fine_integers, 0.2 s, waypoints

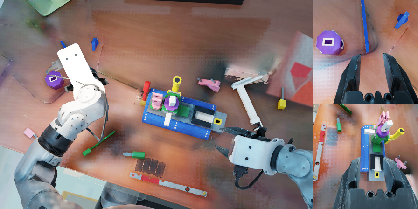R 238 -96 176, 16 79 -59, 97 -1 25, 32. L 327 253 52, 51 44 -74, 69 -73 4, 32. Camera 97 3 961, 22 6 -97, 26 -96 0
23849,-9600,17552,-16282,-18324,-10835,3198,32669,25289,5241,-25305,-10276,-10038,3221

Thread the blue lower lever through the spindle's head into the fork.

23181,-11086,18714,-17859,-14807,-12527,3304,33424,26639,4278,-24577,-10816,-9722,3222
